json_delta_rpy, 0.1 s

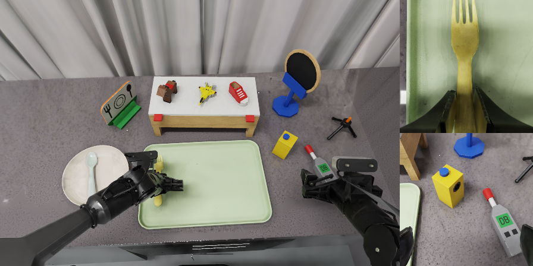R 227 -302 168, 79 -1 -61, -2 -100 -1, 96. L 257 120 29, 35 -1 -94, 3 -100 2, 16. Camera 4 -2 722, 53 0 -85, -2 -100 -1

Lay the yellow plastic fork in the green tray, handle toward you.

{"right": {"grip": 0.97}, "left": {"grip": 0.00}}
